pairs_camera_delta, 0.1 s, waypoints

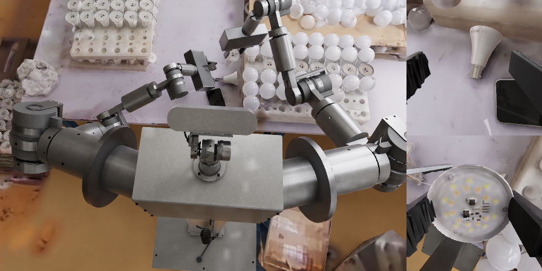R 124 -340 1336, -21 26 94, 93 -23 28, 61. L 60 -282 1426, 60 -12 79, 31 94 -10, 69. Camera 1370, 0 -35 -94

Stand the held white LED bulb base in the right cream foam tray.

R: position x=+56 y=-7 z=+21 rotation rx=-1.9 ry=+2.1 rz=-21.3 grip=-5 | L: position x=+16 y=+2 z=+43 rotation rx=-8.6 ry=-4.4 rz=+7.8 grip=+1
